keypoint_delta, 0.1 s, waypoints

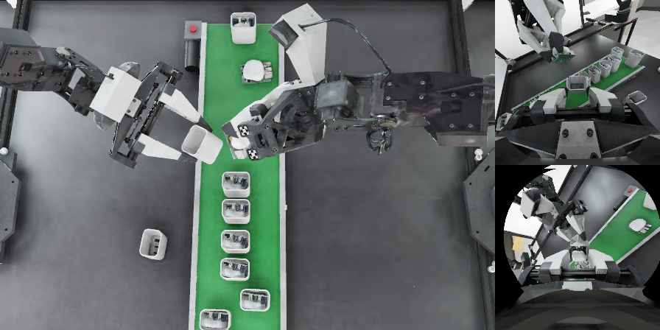R -23 615 237, -76 63 12, 55 54 63, 34. L -86 682 231, 83 44 -34, -46 20 -87, 42. Camera 817, -2 96 28, 100 2 0

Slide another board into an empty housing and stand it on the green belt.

R521493466485457506431403478 L528490451538490582490510514
